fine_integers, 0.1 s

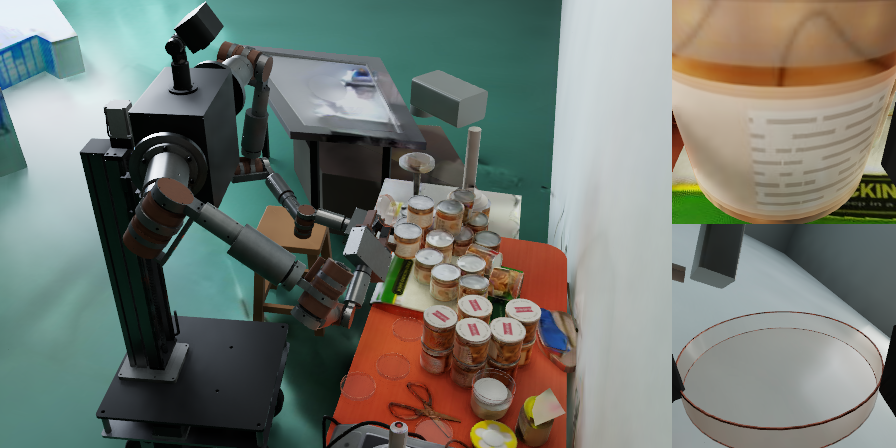R 451 -19 282, 21 88 42, -51 -27 82, 68. L 496 152 107, 97 -17 -18, -17 -99 1, 71. Camera 493 -1562 1330, -8 82 -56, 99 10 0
45111,-1915,28194,-1582,14312,21303,6836,49578,15197,10665,23205,-1868,19342,7119

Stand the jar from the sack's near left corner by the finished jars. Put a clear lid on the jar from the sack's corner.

44467,-1755,28179,-6965,13996,18153,6470,49826,15607,10825,23169,-1881,19404,5765
